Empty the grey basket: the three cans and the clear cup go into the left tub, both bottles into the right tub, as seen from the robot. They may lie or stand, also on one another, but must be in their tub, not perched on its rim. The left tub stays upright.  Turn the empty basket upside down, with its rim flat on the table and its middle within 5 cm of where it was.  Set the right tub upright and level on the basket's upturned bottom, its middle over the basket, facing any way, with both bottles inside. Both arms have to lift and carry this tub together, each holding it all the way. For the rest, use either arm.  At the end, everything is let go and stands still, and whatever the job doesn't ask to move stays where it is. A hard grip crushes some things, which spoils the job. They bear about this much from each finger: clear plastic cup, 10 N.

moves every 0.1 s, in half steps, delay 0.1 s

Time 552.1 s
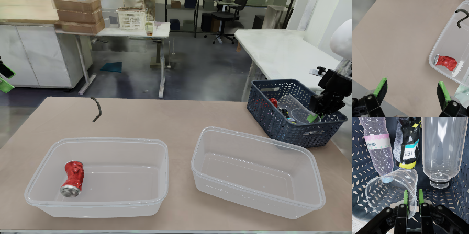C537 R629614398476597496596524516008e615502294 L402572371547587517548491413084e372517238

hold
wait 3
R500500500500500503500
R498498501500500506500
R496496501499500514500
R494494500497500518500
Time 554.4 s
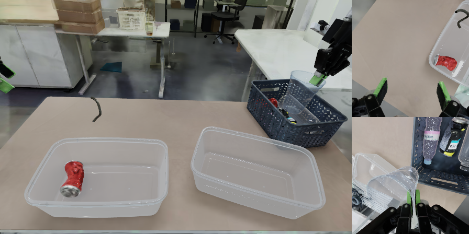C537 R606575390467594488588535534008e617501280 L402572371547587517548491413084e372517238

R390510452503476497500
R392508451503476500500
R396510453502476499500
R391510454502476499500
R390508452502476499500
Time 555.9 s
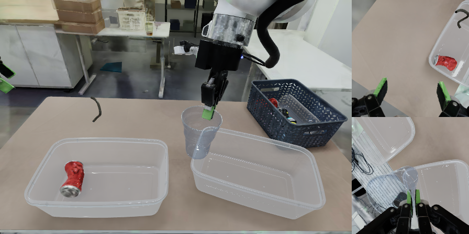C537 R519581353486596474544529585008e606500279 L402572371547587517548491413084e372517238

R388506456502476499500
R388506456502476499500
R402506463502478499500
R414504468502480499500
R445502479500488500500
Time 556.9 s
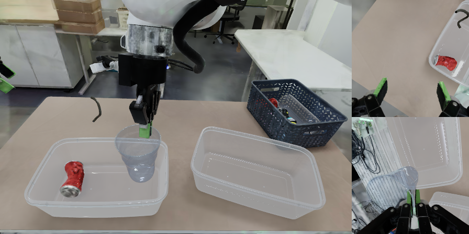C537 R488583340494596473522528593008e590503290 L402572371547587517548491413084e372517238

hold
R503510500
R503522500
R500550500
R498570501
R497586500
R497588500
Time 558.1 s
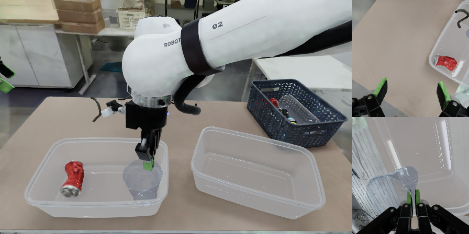C537 R489613340494596473523527593008e585506293 L402572371547587517548491413084e372517238

R497514500
R497508500500502500521
R499504498500502500521
R497500500501500502518
R497500500501500502509
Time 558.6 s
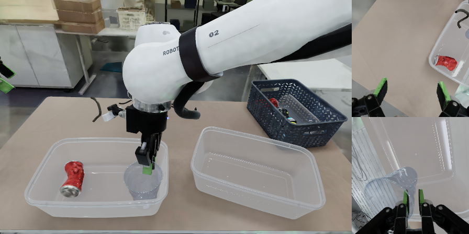C537 R489614339494596473523527593028e585506294 L402572371547587517548491413084e372517238

hold
hold
hold
R501488502
R501478504
R505452512
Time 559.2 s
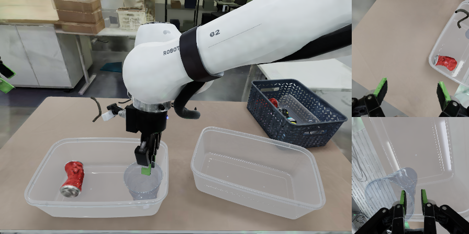C537 R489611340493596474523527593029e586505293 L402572371547587517548491413084e372517238

R506434519
R519416526502504496500
R532410528505508493500
R576440540514522483526
R613472548520534475526
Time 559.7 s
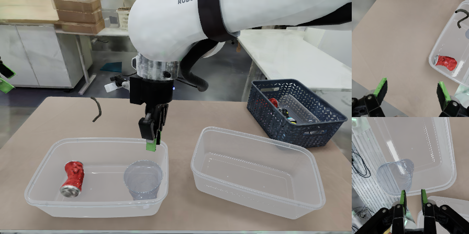C537 R496593347497598479533521592031e592503289 L402572371547587517548491413084e372517238

R631494551526536472523
R624488549527536474514
R622484550526536472505
R625488550523538472500
R625488553526538472500
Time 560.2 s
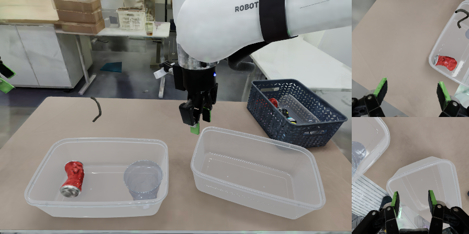C537 R530590361518598499564489576055e602500280 L402572371547587517548491413084e372517238

R625484550526536472500
R626484548526536472500
R624484549525536473500
R624486552526536472500
R624484549526538472500
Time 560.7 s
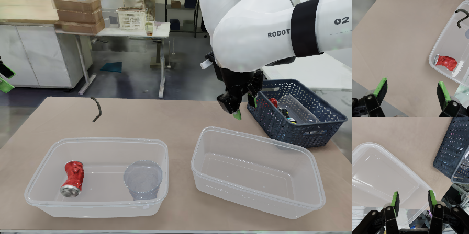C537 R566586375547588512579453540055e606500276 L402572371547587517548491413084e372517238

R622490550525534473500
R621494549522532476500
R618512548516524481500
R616528548510516487500
R611548549505506496500
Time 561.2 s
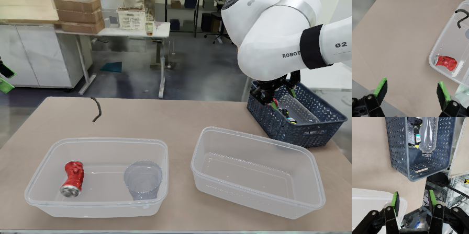C537 R594587386563577511575436515055e607500278 L402572371547587517548491413084e372517238

R610558548
R598554543
R586548539
R555532527
R536520517
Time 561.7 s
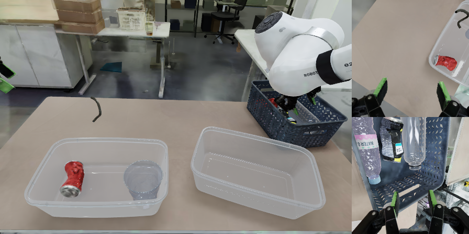C537 R618599396563577511576436514055e608500282 L402572371547587517548491413084e372517238

R511506506
R505502503
hold
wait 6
R508510503
R517520504
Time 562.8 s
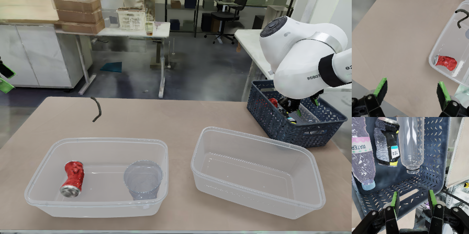C537 R620601397563577511575436514055e608501285 L402572371547587517548491413084e372517238

R538544507
R550560509502502499500
R560572512
R559574513
R554568511
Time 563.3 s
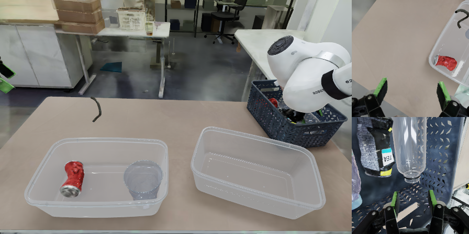C537 R634617399564576511575436513055e608502293 L402572371547587517548491413084e372517238

R553564510
R538548507
R526534506
R514518504
R510512502
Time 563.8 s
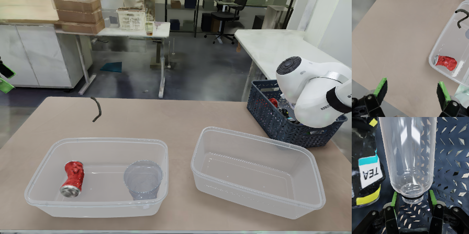C537 R642627401564576511575436514055e608504300 L402572371547587517548491413084e372517238

R504506502500500500460
R501500502500500500460
R500498503500500500460
R500500500500500500460
R500500500500502500462
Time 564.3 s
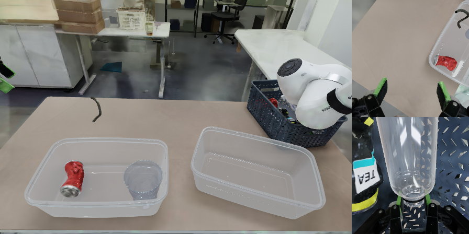C537 R643628401564576511575436514039e608504301 L402572371547587517548491413084e372517238

R500500500500502500462
R499488498500500500462
R497476500
R493438498
R490410495
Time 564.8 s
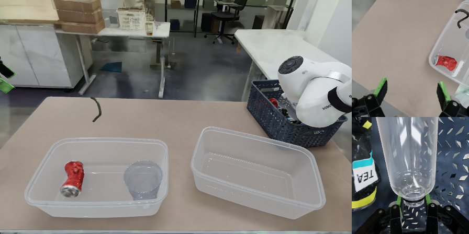C537 R643623401563576511575435514039e609503297 L402572371547587517548491413084e372517238

R488388495
R486390493
R486392496
R486392496
R485394492
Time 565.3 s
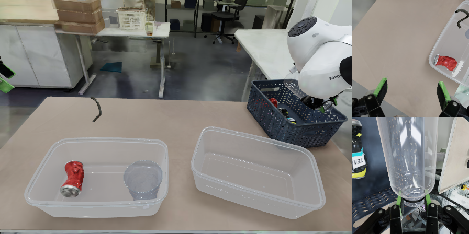C537 R640594401564576512575435513039e611500282 L402572371547587517548491413084e372517238

R482400489497500503490
R468430472491492511490
R459454456484484519490
R444492432478476527490
R437512417472470532490
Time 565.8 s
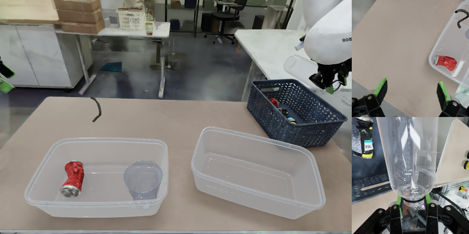C537 R631578393553584510580446528039e614501270 L402572371547587517548491413084e372517238

R429528411469468535490
R429526411470468536490
R429526411470468536490
R429526408470466536490
R429526408469466535490
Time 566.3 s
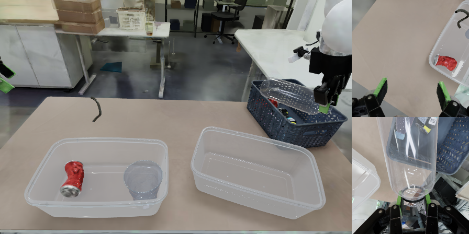C537 R611586368520598494575489565039e622503257 L402572371547587517548491413084e372517238

R427526410469468535490
R429526411469468537490
R429526411469468537490
R429524411470468536490
R429524411469466535490
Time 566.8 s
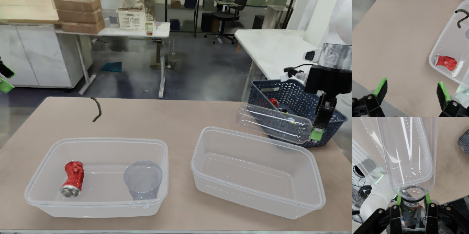C537 R593593345494595468548530582039e629506255 L402572371547587517548491413084e372517238

R438520422474470531490
R447518432477476528490
R461510455484484519490
R475508468489490512490
R490502488497496505490
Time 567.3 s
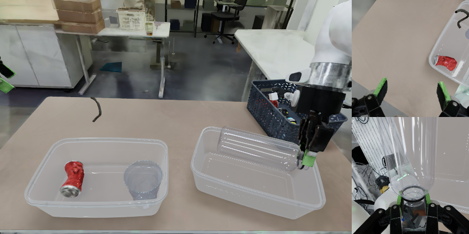C537 R582597333485587453528549583039e633506256 L402572371547587517548491413084e372517238

R496500493
hold
hold
hold
hold
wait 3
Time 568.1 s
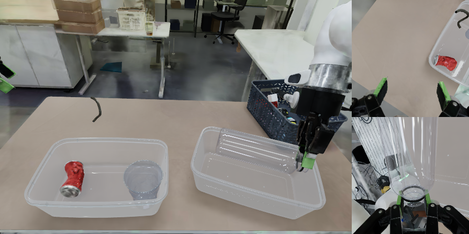C537 R582597332484587453527550582039e633506257 L402572371547587517548491413084e372517238

hold
R500510500
R500520500
R498550501
R500570503
R503586503
R503588503
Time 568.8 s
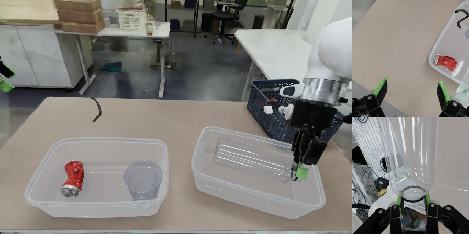C537 R582609332484587453528550582039e631505260 L402572371547587517548491413084e372517238

R503580503
R500574503
R498550504
R498536504
R500520503
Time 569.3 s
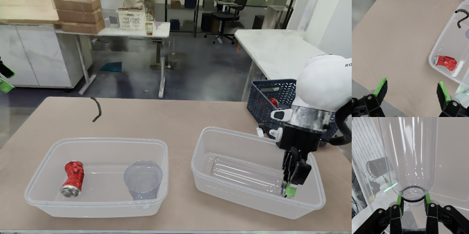C537 R582625332484587453528550582039e627502267 L402572371547587517548491413084e372517238

R498516501
R498508501500500500514
R500504503500500500512
R500502503500500500512
R500502503500500500506
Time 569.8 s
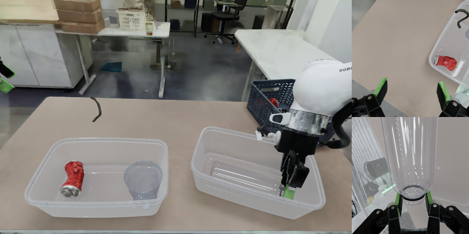C537 R582627332484587453528550582051e626502269 L402572371547587517548491413084e372517238

hold
hold
hold
R502488509
R505476512
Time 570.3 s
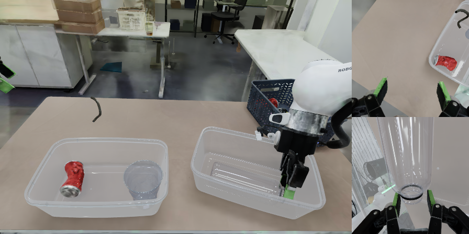C537 R582626333484587453528550582051e626502268 L402572371547587517548491413084e372517238

R510444521
R512422524
R511392522
R509382513
R520396523499512498500
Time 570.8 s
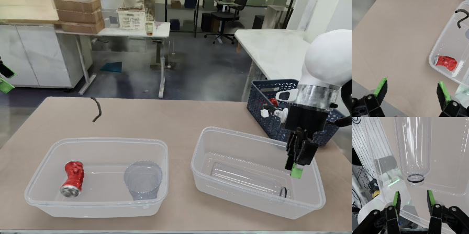C537 R583606338484587453527550582051e628503265 L402572371547587517548491413084e372517238

R531416536497524500500
R547454557495538504492
R553474571495548504492
R561492580495554504494
R561492580495554504500
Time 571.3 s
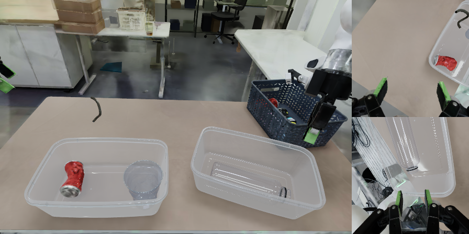C537 R596593354465585460554553565042e627503266 L402572371547587517548491413084e372517238

R559490581495554504500
R561490582497554505500
R561492582497556505500
R559492581495556504500
R561504582497546503500
